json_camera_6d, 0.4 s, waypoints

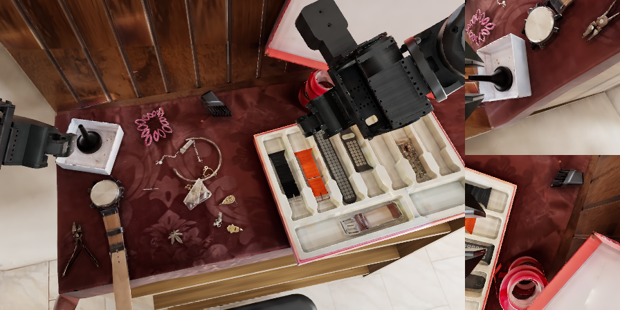R 131 -53 631, -19 13 97, 86 -46 22, 34. L -267 -24 613, 16 -5 99, -95 -29 14, 29. Camera 627, 0 -43 -90
{"right": {"position": [0.131, -0.053, 0.631], "rotation": [-0.476, -0.879, 0.024, 0.859, -0.460, 0.224], "gripper": 0.034}, "left": {"position": [-0.267, -0.024, 0.613], "rotation": [-0.279, 0.956, 0.089, -0.947, -0.289, 0.139], "gripper": 0.029}}

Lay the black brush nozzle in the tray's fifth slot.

{"right": {"position": [0.046, -0.082, 0.658], "rotation": [-0.492, -0.862, -0.123, 0.826, -0.507, 0.247], "gripper": 0.042}, "left": {"position": [-0.293, 0.013, 0.569], "rotation": [-0.275, 0.957, 0.095, -0.949, -0.286, 0.134], "gripper": 0.030}}
